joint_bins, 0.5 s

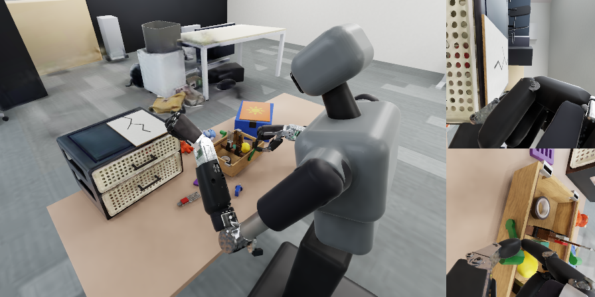R joints -18 -35 27 -128 58 29 29, 317 -103 96, 54 40 -74, 74 18 64, 0, tips 24 38 155, 9 47 145, -2 34 79, -16 33 80, -26 24 71. L joints -46 18 -9 -102 -85 35 -4, 508 186 289, 99 13 -2, 2 2 100, 0, tips -24 39 155, -10 47 144, 2 34 81, 17 33 81, 27 23 72. Camera -56 613 679, 49 -64 -59, -80 -61 0

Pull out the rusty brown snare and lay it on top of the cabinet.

128 128 128 128 128 128 128 0 128 128 128 128 128 128 128 128 128 128 128 128 128 128 128 117 127 106 143 198 132 119 0 128 128 128 128 128 128 128 128 128 128 128 128 128 128 128
